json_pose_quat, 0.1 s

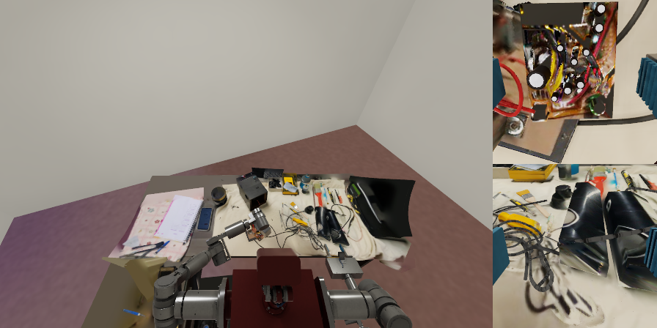R 292 -382 139, 94 2 -34, 2 -100 -1, 74. L 420 6 64, 10 -11 -99, -77 -64 -1, 74. Camera -92 69 1242, 68 2 -74, 0 -100 -2
{"right": {"position": [0.292, -0.382, 0.139], "rotation": [0.007, -0.817, -0.005, -0.576], "gripper": 0.074}, "left": {"position": [0.420, 0.006, 0.064], "rotation": [0.028, 0.903, -0.423, 0.068], "gripper": 0.074}}

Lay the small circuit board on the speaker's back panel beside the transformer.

{"right": {"position": [0.293, -0.381, 0.141], "rotation": [0.007, -0.817, -0.004, -0.577]}, "left": {"position": [0.420, 0.006, 0.078], "rotation": [0.029, 0.904, -0.421, 0.068]}}
